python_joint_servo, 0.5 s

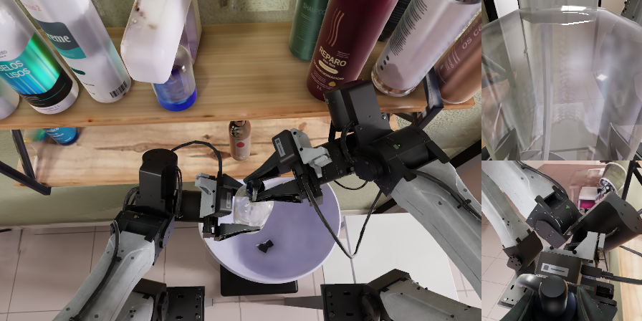R joints 24 73 62 -47 -74 -55, 169 24 288, -26 94 -23, 96 27 -2, 28. L joints -13 61 21 3 77 36, 164 23 172, -5 -99 -14, -100 5 0, 63. Camera 12 50 783, 38 -1 -93, -2 -100 0
right.servo_j([0.424, 1.269, 1.091, -0.825, -1.297, -0.965])
right.gripper.move(0.028)
left.servo_j([-0.231, 1.058, 0.363, 0.050, 1.345, 0.631])
left.gripper.move(0.063)

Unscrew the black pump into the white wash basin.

right.servo_j([0.425, 1.267, 1.087, -0.813, -1.310, -0.958])
right.gripper.move(0.000)
left.servo_j([-0.233, 1.063, 0.349, 0.071, 1.350, 0.614])
left.gripper.move(0.022)
